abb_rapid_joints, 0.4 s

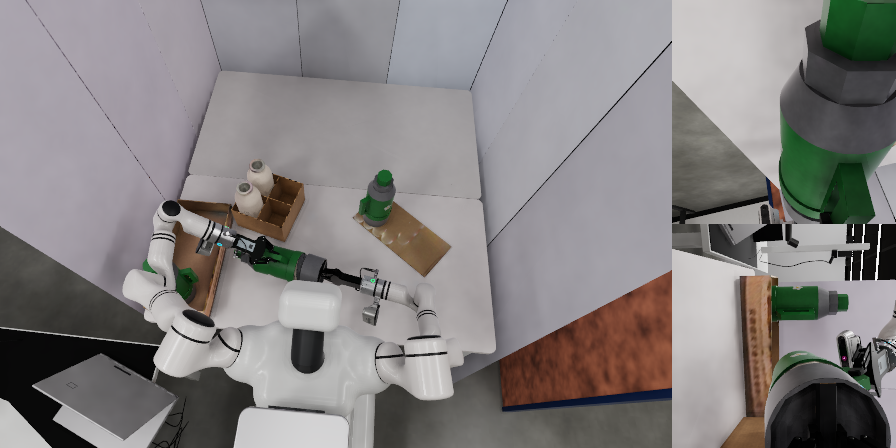R joints 15 117 -97 -48 -65 -75 -32, 299 12 174, 21 97 -11, 2 11 99, 13. L joints -31 -87 86 52 -102 -100 -70, 314 153 234, -8 -84 -54, 97 -20 17, 16. Camera -128 -49 1354, 46 2 -89, 9 -100 2
T_ROB_R: MoveAbsJ [14.5,116.6,-97.4,-48.0,-64.7,-75.3,-32.1], vmax, fine, tool0;
T_ROB_R: g_MoveTo 12.9;
T_ROB_L: MoveAbsJ [-30.6,-86.9,85.6,51.8,-101.6,-100.2,-69.7], vmax, fine, tool0;
T_ROB_L: g_MoveTo 16.0;

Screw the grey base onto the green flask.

T_ROB_R: MoveAbsJ [15.8,115.9,-102.4,-47.6,-60.2,-72.1,-33.1], vmax, fine, tool0;
T_ROB_R: g_MoveTo 0.0;
T_ROB_L: MoveAbsJ [-30.6,-86.9,85.7,51.8,-101.5,-100.1,-69.7], vmax, fine, tool0;
T_ROB_L: g_MoveTo 0.0;
